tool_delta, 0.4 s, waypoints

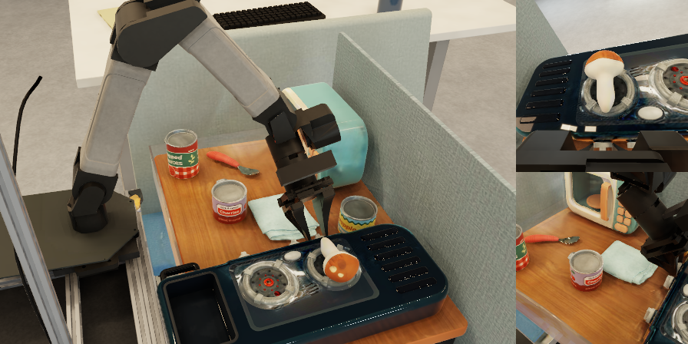R 115 661 657, 37 63 -68, -93 20 -31, 25. Camera 692, 1 62 79, 100 -1 0

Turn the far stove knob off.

R496512505481495477497
